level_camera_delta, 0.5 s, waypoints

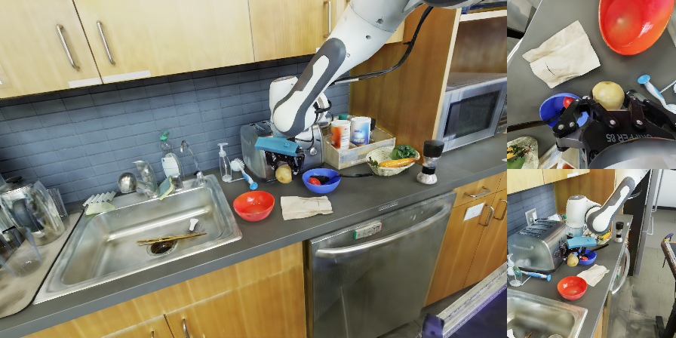R 65 416 805, -4 99 12, -87 -9 49, 63. Camera 493, -5 42 90, 99 12 0

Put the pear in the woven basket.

R682450500501500501460
